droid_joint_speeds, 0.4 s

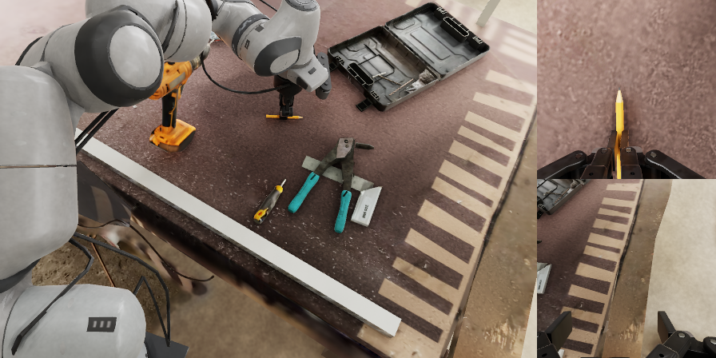R joints -14 -51 -23 -152 -4 129 -30, 345 -470 395, 49 -2 -87, -4 -100 1, 88. L joints 21 57 -42 -86 44 127 37, 694 112 17, 1 0 -100, -95 -31 -1, 7. Camera -2 0 854, 50 9 -86, 30 -95 7

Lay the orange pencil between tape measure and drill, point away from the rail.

[0.00, 0.00, 0.00, 0.00, 0.00, 0.00, 0.00, 0.00, 0.14, -0.31, -0.24, 0.00, -0.18, -0.33, 0.08, 1.00]
